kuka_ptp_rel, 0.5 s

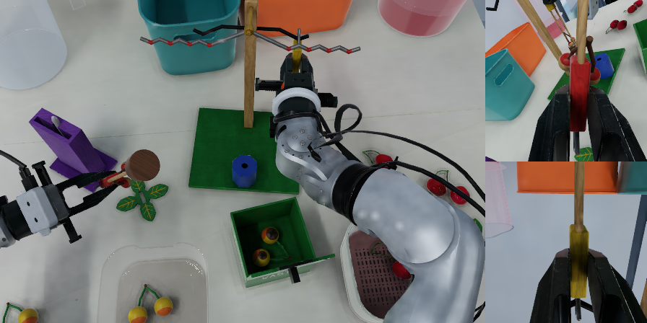R joints -107 -47 121 15 -56 26 41, 485 -146 197, 97 -15 -19, 15 99 -3, 12. L joints -36 62 -31 19 -44 -33 -49, 334 125 157, 43 -89 -13, -81 -32 -48, 12. Camera 80 -32 682, 45 -4 -89, -9 -100 0

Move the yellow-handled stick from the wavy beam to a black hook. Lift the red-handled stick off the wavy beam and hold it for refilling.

R: PTP_REL {A1 1.54, A2 0.97, A3 0.22, A4 0.81, A5 -0.35, A6 1.34, A7 -0.04}
R: GRIP(0.0)
L: GRIP(0.0)
